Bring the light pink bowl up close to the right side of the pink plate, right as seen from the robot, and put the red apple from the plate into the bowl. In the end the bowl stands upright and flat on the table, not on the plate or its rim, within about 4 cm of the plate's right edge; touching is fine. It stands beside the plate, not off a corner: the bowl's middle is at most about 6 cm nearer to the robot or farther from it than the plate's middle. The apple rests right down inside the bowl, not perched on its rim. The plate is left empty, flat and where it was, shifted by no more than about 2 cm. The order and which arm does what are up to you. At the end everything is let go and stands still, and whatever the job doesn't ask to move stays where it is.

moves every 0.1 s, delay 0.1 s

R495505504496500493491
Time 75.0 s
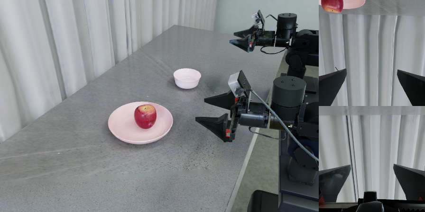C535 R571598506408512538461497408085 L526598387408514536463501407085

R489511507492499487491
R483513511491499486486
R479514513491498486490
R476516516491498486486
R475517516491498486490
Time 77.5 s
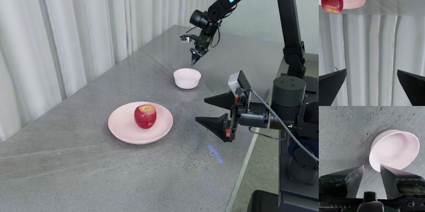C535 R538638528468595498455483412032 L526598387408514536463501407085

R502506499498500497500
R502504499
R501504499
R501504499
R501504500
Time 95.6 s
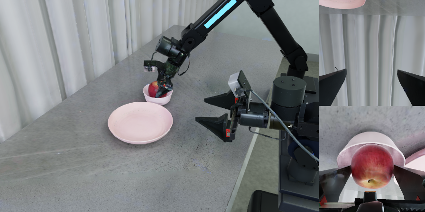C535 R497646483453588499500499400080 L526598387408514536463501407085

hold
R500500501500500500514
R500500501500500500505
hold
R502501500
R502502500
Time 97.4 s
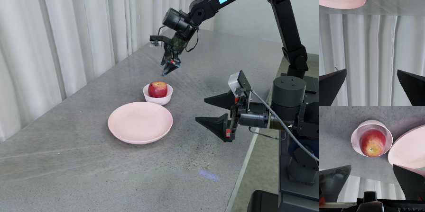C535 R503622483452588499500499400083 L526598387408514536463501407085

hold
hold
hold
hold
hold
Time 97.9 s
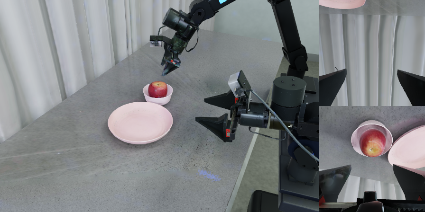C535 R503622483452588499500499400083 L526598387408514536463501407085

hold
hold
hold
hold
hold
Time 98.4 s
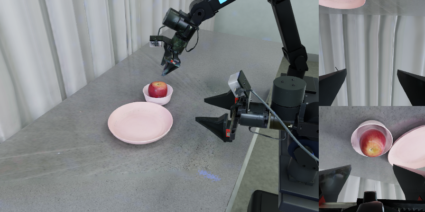C535 R503622483453588499500499400083 L526598387408514536463501407085

done
